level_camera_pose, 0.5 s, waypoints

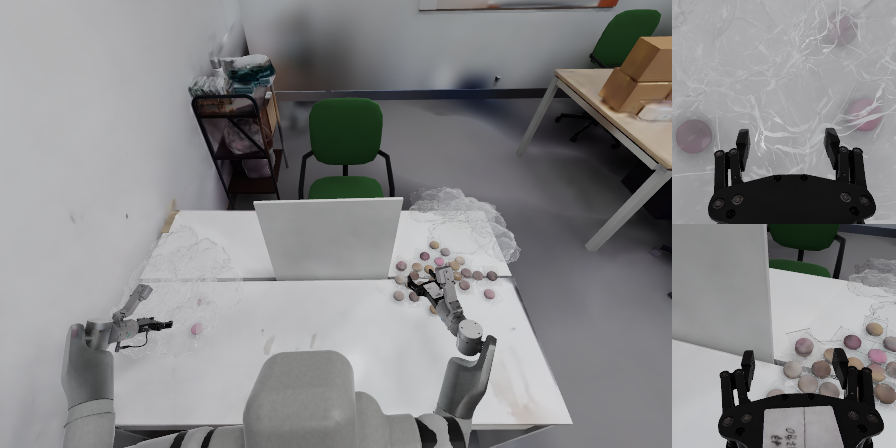R 265 897 551, -28 28 92, 96 -2 29, 70. L -629 1041 467, 11 84 53, 98 -1 -18, 67. Camera 1124, -1 75 66, 100 2 0
R566724388472528592596498529070 L343760367511584553598499482067

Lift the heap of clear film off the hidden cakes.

L342764366510585552598500482068
